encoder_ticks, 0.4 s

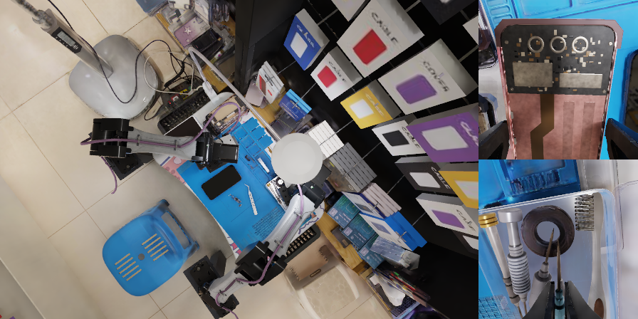R joints 15 137 113 -70 -6 -66, 424 -178 45, -9 8 -99, 98 -16 -10, 6. L joints -40 110 76 -54 -2 -35, 273 85 65, 4 1 -100, -10 -100 -1, 67. Camera 306 -35 1195, 3 4 -100, 82 -58 0
2218,3603,3331,1255,1982,1296,6,1590,3305,2911,1433,2029,1654,67

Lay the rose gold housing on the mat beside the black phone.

2222,3553,3331,1241,1986,1308,2,1548,3283,2846,1491,2014,1564,63
